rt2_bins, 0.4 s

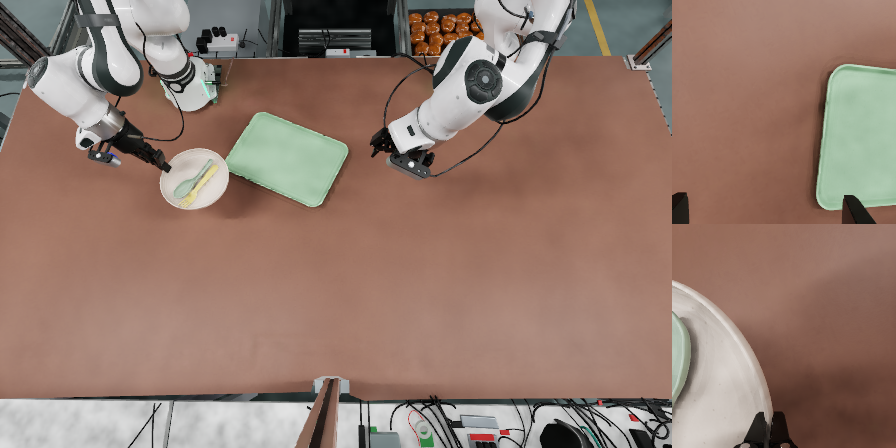R 382 -488 167, 12 31 -94, -32 -89 -33, 5. L 428 152 274, -12 -30 -95, -32 -89 33, 89. Camera 865 31 1042, -33 -2 -94, 0 100 -2

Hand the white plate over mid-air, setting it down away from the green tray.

0 130 79 77 129 127 128 255 128 128 128 128 128 128 1
